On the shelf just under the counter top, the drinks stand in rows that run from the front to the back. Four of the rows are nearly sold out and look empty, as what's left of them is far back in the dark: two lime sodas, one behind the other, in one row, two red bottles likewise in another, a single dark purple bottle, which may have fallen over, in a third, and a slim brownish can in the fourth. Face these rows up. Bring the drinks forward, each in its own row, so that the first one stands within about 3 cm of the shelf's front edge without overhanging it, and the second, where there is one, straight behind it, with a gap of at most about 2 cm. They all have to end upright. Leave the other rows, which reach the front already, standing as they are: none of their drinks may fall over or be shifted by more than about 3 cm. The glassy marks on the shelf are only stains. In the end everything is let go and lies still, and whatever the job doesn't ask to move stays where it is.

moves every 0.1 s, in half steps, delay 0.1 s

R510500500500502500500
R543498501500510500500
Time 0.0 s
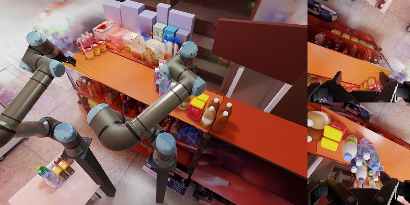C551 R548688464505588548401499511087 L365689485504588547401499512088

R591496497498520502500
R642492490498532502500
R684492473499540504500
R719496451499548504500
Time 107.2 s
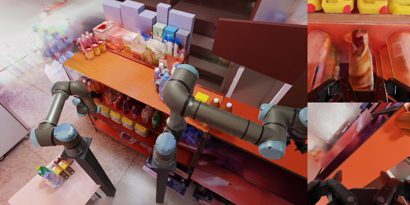C551 R671699355538591518474492596087 L359858578545545577413500550050

L500504500500500500538
L500502498500500500538
L500502498500500500538
L502502498500500500530
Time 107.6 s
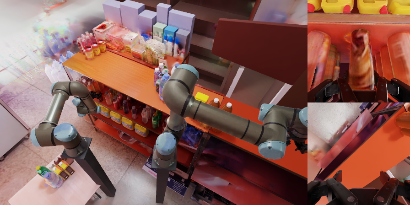C551 R671699355538591518474492596087 L359858579545545577413500550064

L500502498500500500518
L500500500500500500506
L500500500
L500500500
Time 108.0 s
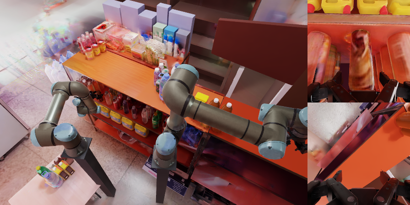C551 R671699355538591518474492596087 L359859578545545577413500550088

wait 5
L497492494
L494484489
L494484491
L498490498
L500496502
L500496502
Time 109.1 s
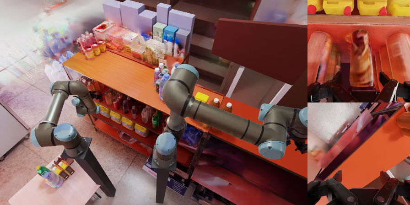C551 R671699355538591518474492596087 L358857577545545577413500550088

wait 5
L486488478
L454462429
L428436382
L434436387
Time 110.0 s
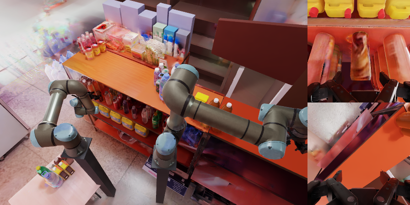C551 R671699355538591518474492596087 L354853570545545577413500550088

L467464439
L491490483
hold
hold
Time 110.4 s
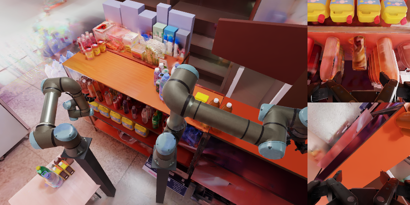C551 R671699355538591518474492596087 L348846559545545577413500550088

hold
hold
hold
hold
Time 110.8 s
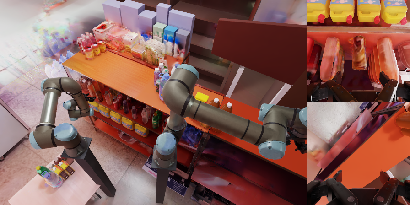C551 R671699355538591518474492596087 L348846559545545577413500550088

hold
hold
hold
hold
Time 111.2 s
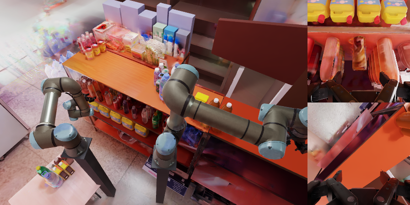C551 R671699355538591518474492596087 L348847559545545577413500550088

hold
hold
hold
hold
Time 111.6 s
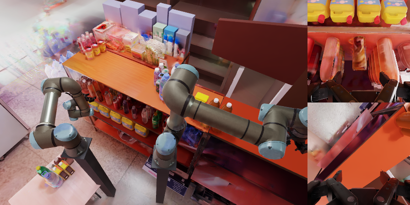C551 R671699355538591518474492596087 L348847559545545577413500550088

done
